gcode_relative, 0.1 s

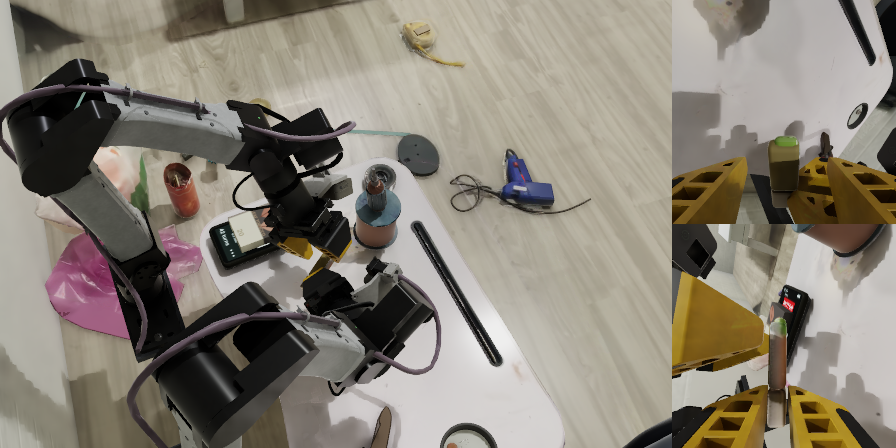R 243 59 380, -3 89 -45, 28 -42 -86, 12. L 264 104 387, 25 -45 -86, 56 -66 51, 55. Camera 73 -411 1346, 20 49 -85, 92 -38 0

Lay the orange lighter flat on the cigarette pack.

T1 G91 G1 X0.0 Y0.0 Z0.0 A-0.1 B-0.1 C-0.1 S6.4
T2 G91 G1 X-0.2 Y-0.6 Z-0.9 A0.0 B0.0 C0.0 S54.0
